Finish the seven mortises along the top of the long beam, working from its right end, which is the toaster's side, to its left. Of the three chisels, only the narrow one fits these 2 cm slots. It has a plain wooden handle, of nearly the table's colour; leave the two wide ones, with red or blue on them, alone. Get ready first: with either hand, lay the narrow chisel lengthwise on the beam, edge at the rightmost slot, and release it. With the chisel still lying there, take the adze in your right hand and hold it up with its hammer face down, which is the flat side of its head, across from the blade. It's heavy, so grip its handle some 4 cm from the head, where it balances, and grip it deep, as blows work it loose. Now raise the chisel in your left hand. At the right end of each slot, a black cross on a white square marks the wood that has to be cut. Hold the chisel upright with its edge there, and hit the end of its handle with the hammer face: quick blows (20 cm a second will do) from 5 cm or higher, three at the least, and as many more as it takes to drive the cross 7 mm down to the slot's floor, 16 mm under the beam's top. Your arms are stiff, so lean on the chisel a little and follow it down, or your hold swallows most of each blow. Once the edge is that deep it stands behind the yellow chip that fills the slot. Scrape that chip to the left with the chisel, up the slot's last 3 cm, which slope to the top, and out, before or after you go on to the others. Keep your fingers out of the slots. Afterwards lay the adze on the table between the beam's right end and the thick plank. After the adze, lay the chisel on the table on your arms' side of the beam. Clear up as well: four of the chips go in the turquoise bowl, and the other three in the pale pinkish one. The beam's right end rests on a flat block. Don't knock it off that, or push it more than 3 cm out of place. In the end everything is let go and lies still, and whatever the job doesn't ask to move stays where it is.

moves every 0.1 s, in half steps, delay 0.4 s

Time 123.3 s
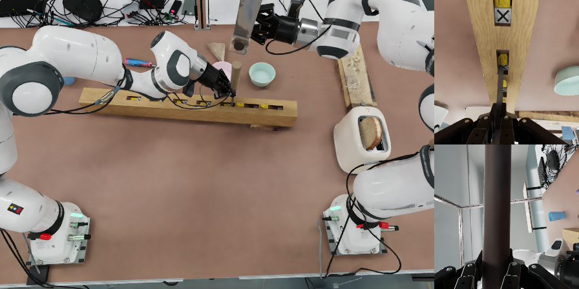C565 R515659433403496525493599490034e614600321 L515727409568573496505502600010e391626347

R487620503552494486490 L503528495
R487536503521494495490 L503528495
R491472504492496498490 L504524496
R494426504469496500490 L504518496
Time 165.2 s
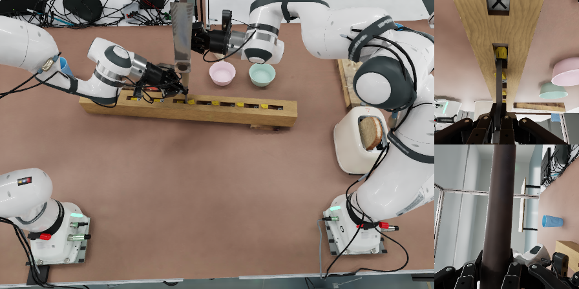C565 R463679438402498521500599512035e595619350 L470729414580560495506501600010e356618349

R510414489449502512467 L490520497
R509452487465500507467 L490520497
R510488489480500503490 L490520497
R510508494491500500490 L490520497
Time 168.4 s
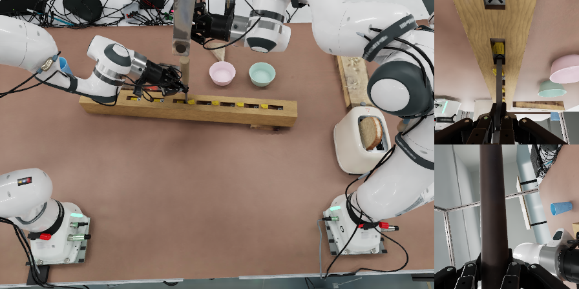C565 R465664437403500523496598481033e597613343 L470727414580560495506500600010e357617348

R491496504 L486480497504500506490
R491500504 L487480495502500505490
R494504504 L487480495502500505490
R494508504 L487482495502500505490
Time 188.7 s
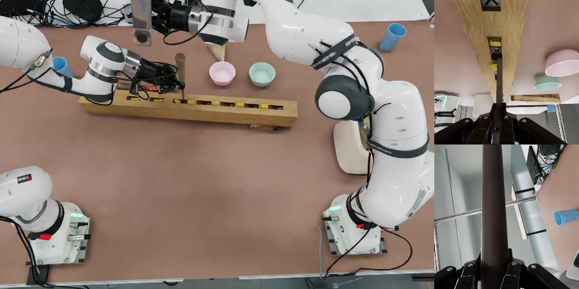C565 R435663446405507530501598479033e576633352 L467724415583556497505498600010e354616346

L502506496
L502514496499502497491
L503522495
L504526497497502496491
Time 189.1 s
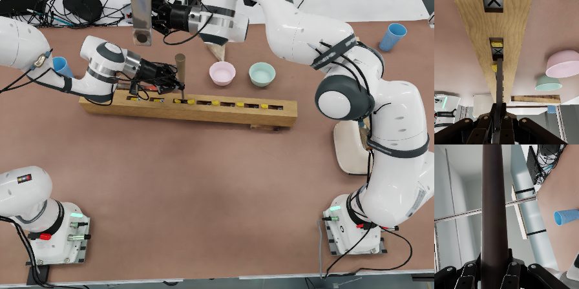C565 R435663446405507530501598479033e576633352 L467724415583556497504499600010e354616346

L504524500
L504526504
L506528505
L508530506
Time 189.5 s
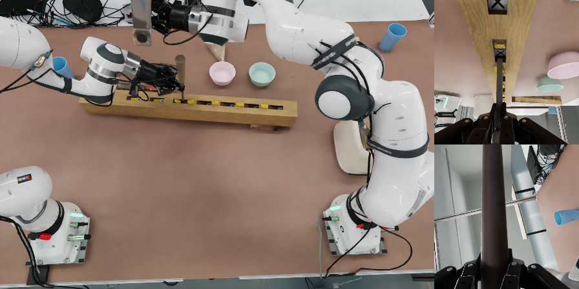C565 R435663446405507530501598479033e576633352 L467725414582557496505499600010e354616346

L508534506498500495491
L509536505
L512538504
L512534504
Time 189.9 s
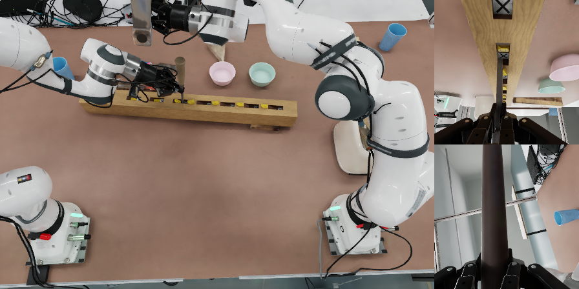C565 R435663446405507530501598479033e576633352 L466726413582557496505501600010e354616346

L512528504
L512524506
L512522506
L512522506
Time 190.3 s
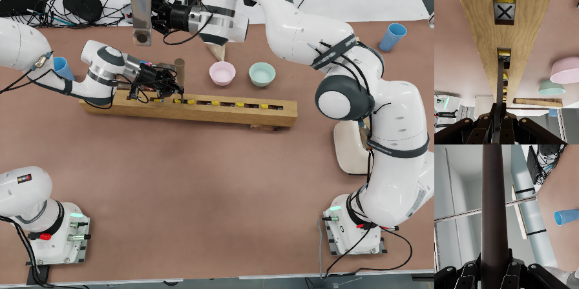C565 R435663446405507530501598479033e576633352 L466728413582556495504502600010e353617347

L512522506
L512520506
L510516507
L508516506
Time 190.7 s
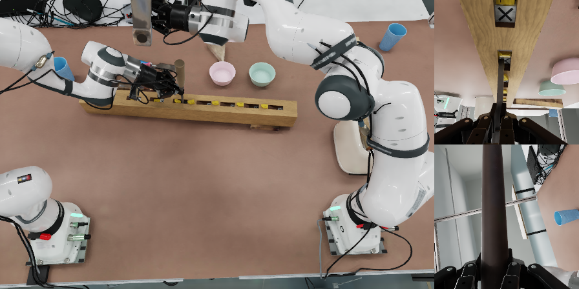C565 R435663446405507530501598479033e576633352 L466729413583556495505502600010e353618348

L509516505
L509516505
L504508509502500501491
L499502511503502504491
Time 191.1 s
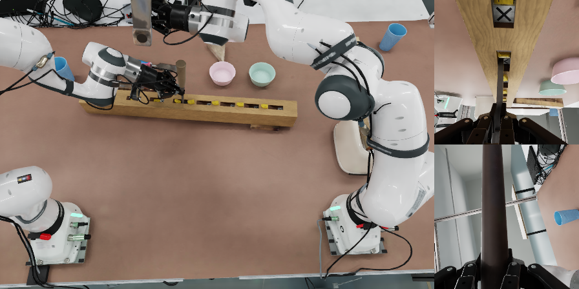C565 R435663446405507530501598479033e576633352 L467729413583556495505502600010e353619349

L487498512
L475496514
L462492517
L452490516
L444484514
L442478509
L443476502
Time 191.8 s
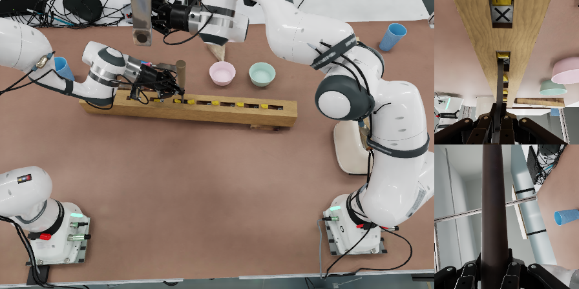C565 R435663446405507530501598479033e576633352 L466729413583556494506501600010e352619349

L444476496502502505491
L442482495503502508491
L442488495503500508491
L451488495501500507491
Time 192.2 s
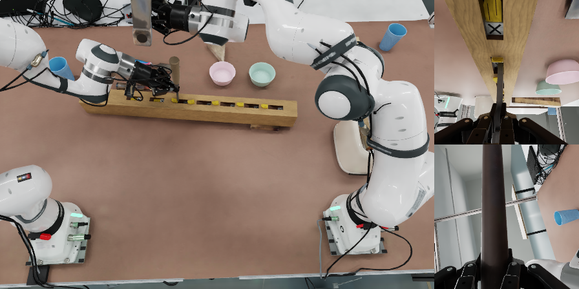C565 R435663446405507530501598479033e576633352 L461728416583555495505501600010e350618347

L460486495501500507491
L471466492502500505491
L482444491
L464446495503500513491
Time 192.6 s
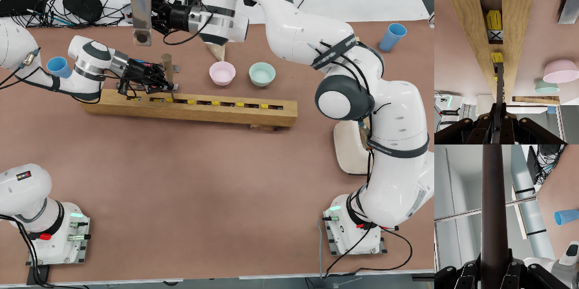C565 R435663446405507530501598479033e576633352 L455725416583555495506501600010e349615344

L448456501504498518491
L447472498503498517491
L446490495503498517491
L452504494501498516491
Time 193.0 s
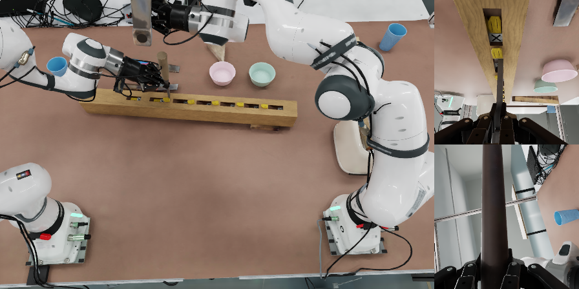C565 R435663446405507530501598479033e576633352 L452722417583556495506500600010e350613341

L455510495500498513491
L463508497499498511491
L474508498498498508491
L483510498499498506491
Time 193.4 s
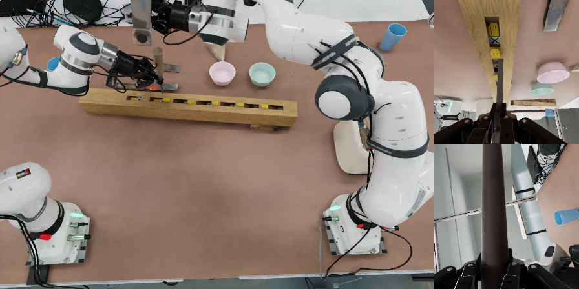C565 R435663446405507530501598479033e576633352 L446719418579561497506498600010e352609335

L490510497
L494514499
L496516500498498504491
L497516501
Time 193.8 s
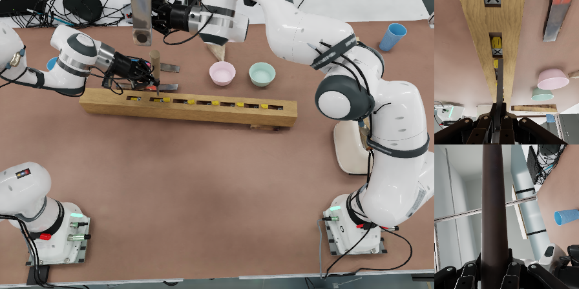C565 R435663446405507530501598479033e576633352 L443721417577564497506498600010e352608334

L500514504
L499510506
L500506509
L500504509
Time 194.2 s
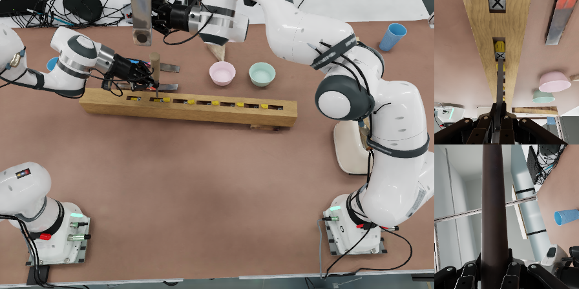C565 R435663446405507530501598479033e576633352 L442723416577564497506499600010e352608334

L500504509
L500502509
L501502507
L501500507
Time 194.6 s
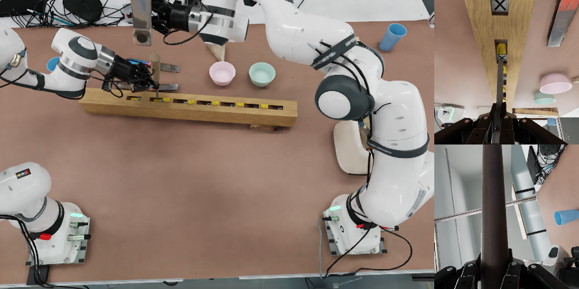C565 R435663446405507530501598479033e576633352 L442724416576565496506499600010e352608334

L501498507
L502496505
L502496505
L503496504
hold
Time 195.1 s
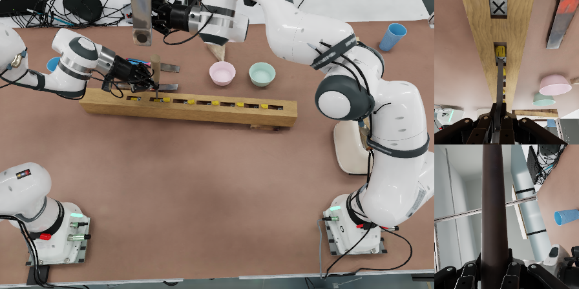C565 R435663446405507530501598479033e576633352 L442725416576565497505499600010e352609335

hold
hold
hold
hold
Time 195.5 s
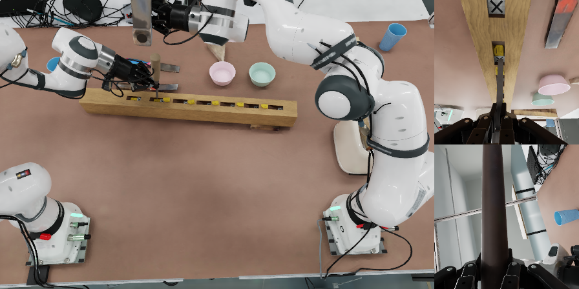C565 R435663446405507530501598479033e576633352 L442725417576565497505499600010e352609335

L502498496499500488491
L504498496499500475491
L504496497499500475491
L503494499501500480491
L504492502501500485491
L508484502504500488491
L509482500503500490491
L507482499505498491491
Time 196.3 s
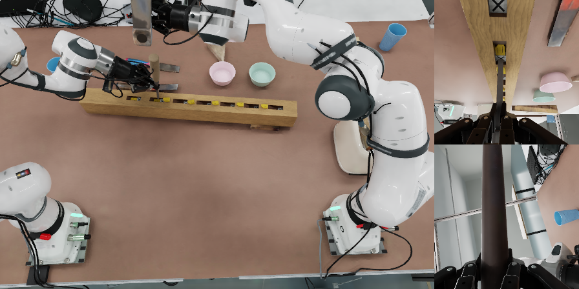C565 R435663446405507530501598479033e576633352 L442726416579561496505500600010e350610337

L504486500504498493491
L501490498
L498496495
L496500494
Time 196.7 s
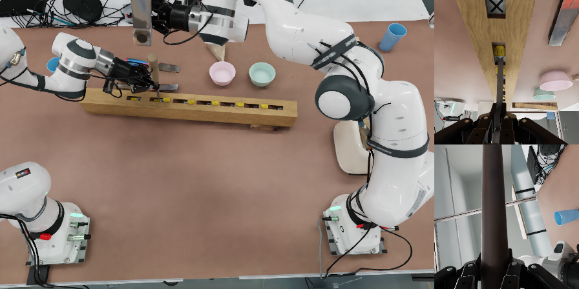C565 R435663446405507530501598479033e576633352 L442726417581559495506500600010e348611338

L496504494
L497504492
L496504494
L497502496
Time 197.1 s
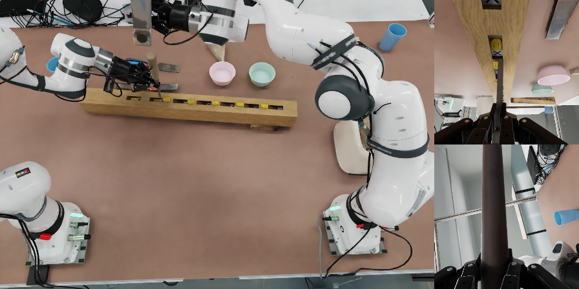C565 R435663446405507530501598479033e576633352 L443724417583556497505499600010e348611338

hold
hold
hold
L498506499
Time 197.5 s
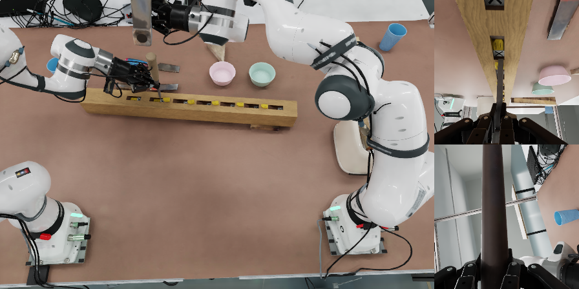C565 R435663446405507530501598479033e576633352 L443724417583556496505499600010e348611338

L500514500499500502491
L501522498
L502528501497500501491
L504532502
L504534504
L506532505
L508534506
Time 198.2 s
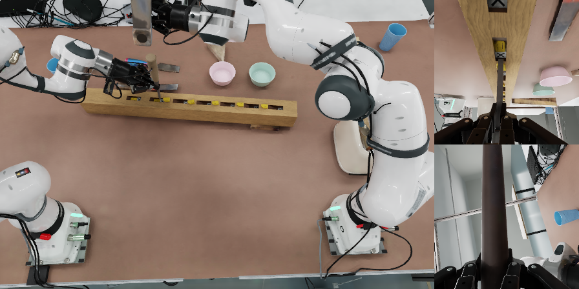C565 R435663446405507530501598479033e576633352 L443725416583556496505499600010e348611338

L510536507497500496491
L510538507
L509534509
L510534507
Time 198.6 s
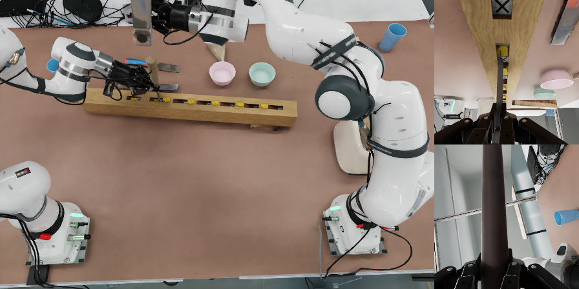C565 R435663446405507530501598479033e576633352 L442727415582557496505500600010e348611338

L510534507
L510534507
L510534507
L510534507
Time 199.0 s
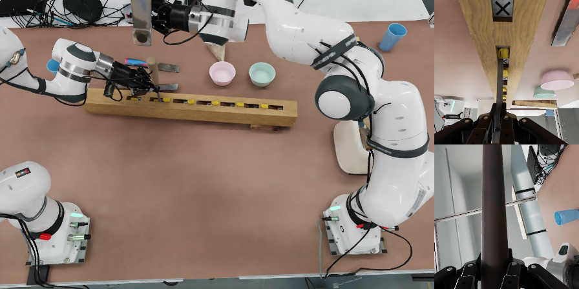C565 R435663446405507530501598479033e576633352 L442728415582556496505500600010e347612339

L510534507
L510534507
L510534507
L511520510
L511506510
L512494511500500500491
L513480513
L516480513
L517482511
L516496508
L515508505
L513516505
L512522506495498497491
L510528507
L510532507495498497491
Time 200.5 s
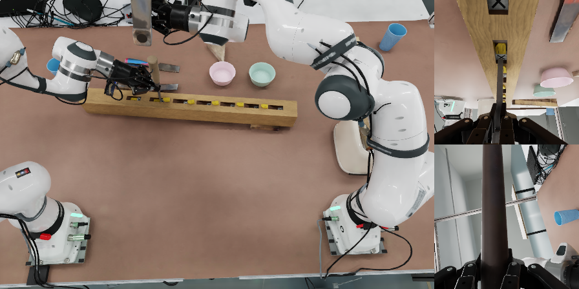C565 R435663446405507530501598479033e576633352 L443726415582557496506498600010e348612339

L510536507
L512538508
L512534508
L510534507
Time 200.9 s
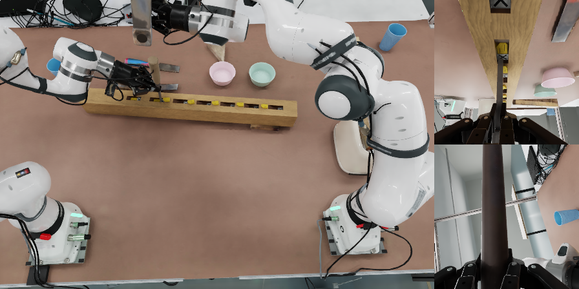C565 R435663446405507530501598479033e576633352 L444727415582556496506499600010e348612339

L510534507
L510534507
L510534507
L510534507
L510534507
L510534507
L510534507
R504502488 L510534507
R507502477 L510534507
R507532477517500493490 L510534507
R508562479533500488490 L510534507
R511588483545500482490 L510534507
R512604486550500481490 L510534507
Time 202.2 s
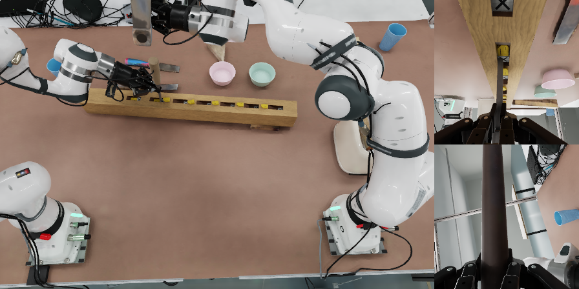C565 R435663446405507530500598479033e576633352 L444728415583556496505500600010e347612340

R512610490551500479490 L510534507
R511608492551498479490 L510534507
R509528491520498492490 L510534507
R512470490493498496490 L512532508
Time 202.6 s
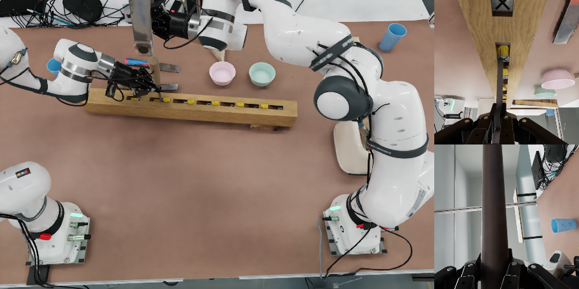C565 R434669445405506532505600495033e576634352 L444728415583556496505500600010e347612340

R514430489470500501490 L510530507
R513394488457498505490 L510532507
R513408488448500510490 L510532507
R513438488446500513490 L510532507
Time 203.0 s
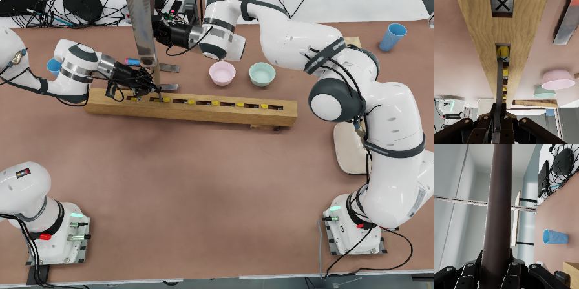C565 R434677445405503532508599513034e574636352 L444728415583556496505500600010e347613340

R514508489477500502490 L508532506
R514570494510500489490 L508532506
R513610496532500480490 L508532506
R513624496544500480490 L508532506
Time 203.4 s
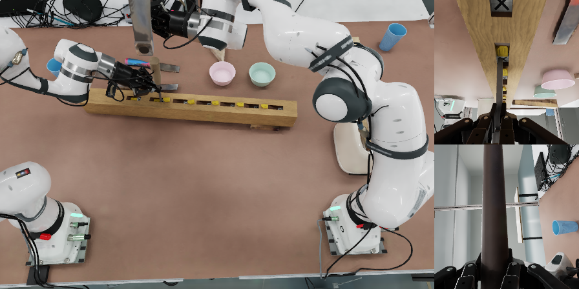C565 R434664445405505531503600493033e575633351 L444728415583556496505500600010e347613340

R513620496548498480490 L508532506
R513610496550498481490 L508532506
R512526495520500492490 L508532506
R513468491493500496490 L508528506
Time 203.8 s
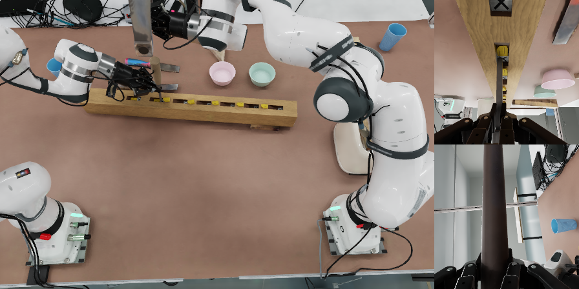C565 R434669444405506532505600496033e575633351 L444728415583556496505500600010e347613340

R514436489470500501490 L507526504
R514404489457498505490 L507526504
R513424488448500510490 L507526504
R513456488445500510490 L507526504
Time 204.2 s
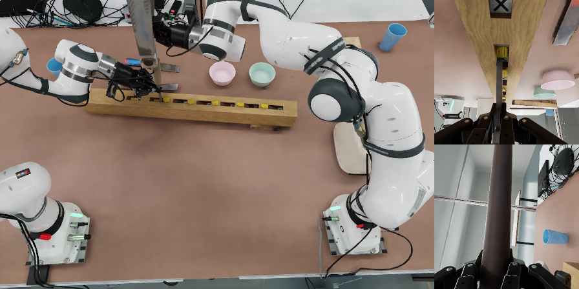C565 R434677445405503532508599513034e574636352 L444729415583556496505500600010e347613341

R513522491477500502490 L507526504
R514576494509498491490 L507526504
R515610496531500482490 L507526504
R513622496544500480490 L507526504
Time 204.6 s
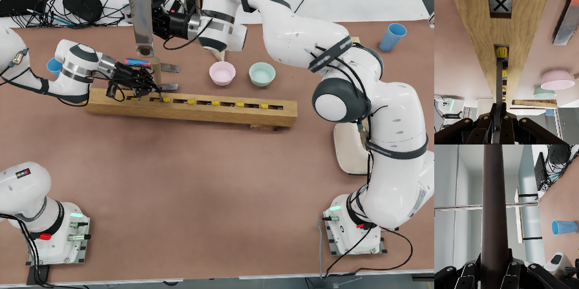C565 R434666445405505531502600493033e575633351 L444729415583556496505500600010e347613341

R513618496548500480490 L507526504
R512608495550498481490 L507526504
R513532493521498490490 L507524504
R516484490495500493466 L507522504
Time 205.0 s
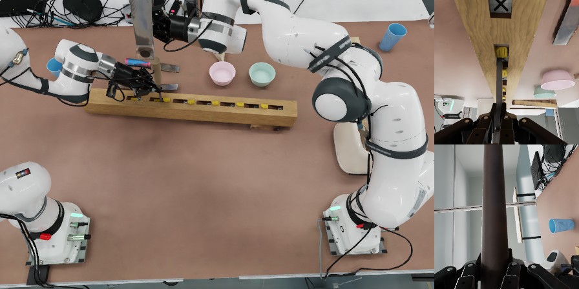C565 R434673444405506532505600496033e575634351 L444729415583556496505500600010e347613341

R517442488471500499466 L508520502
R515396488456498502466 L508520502
R513402487449498508490 L508520502
R513424488447500511490 L508520502
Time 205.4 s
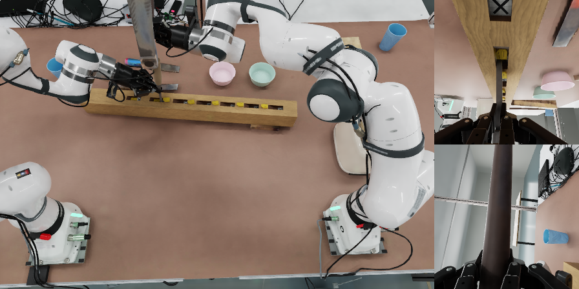C565 R434679445405502532507599513034e574636353 L444729416583556496504501600010e347614342

R513466491462500508490 L507520504
R514502494477500502490 L507520504
R515520496488498496490 L507520504
R515522496492498494490 L505520503
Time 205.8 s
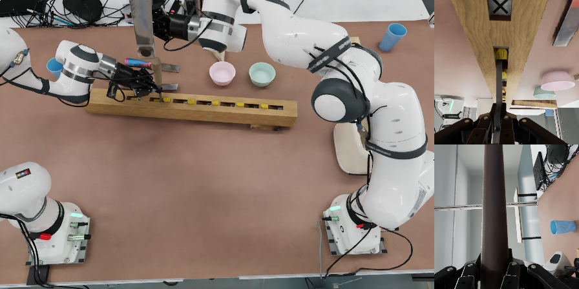C565 R434667445405505531503600493033e575633351 L444729415583556496505501600010e347614342

R513518496494498495490 L505520503
R513514493496498496490 L505520503
R510508494 L505520503
R510504494 L505520503
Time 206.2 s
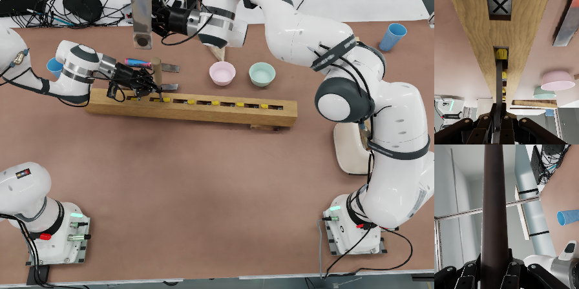C565 R434663444405504531499598482033e576632350 L444729415583556496505500600010e347614342

R507500495 L505520503
R505498494 L505520503
R503496495 L505520503
R503494495 L505520503
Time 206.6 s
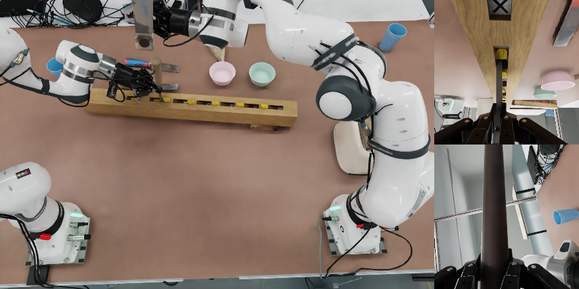C565 R435665444405506530500598480033e577632351 L444729415583556496505500600010e347614342

R502496496 L505520503
L505520503
L505520503
R501504503 L505520503
